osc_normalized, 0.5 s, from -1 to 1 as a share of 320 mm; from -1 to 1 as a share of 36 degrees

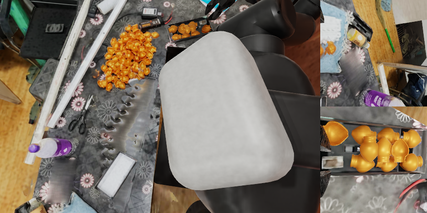R 5 -684 69, 38 5 -92, 38 -92 11, 30. L 377 441 252, 75 -33 -57, -39 -92 1, 92. Camera 161 42 900, 3 -23 -97, -99 -14 0

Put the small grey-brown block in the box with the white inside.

[-0.027, -0.012, 0.002, 0.002, -0.022, -0.003, 0.37, 0.000, 0.000, 0.000, 0.000, 0.000, 0.000, -1.00]
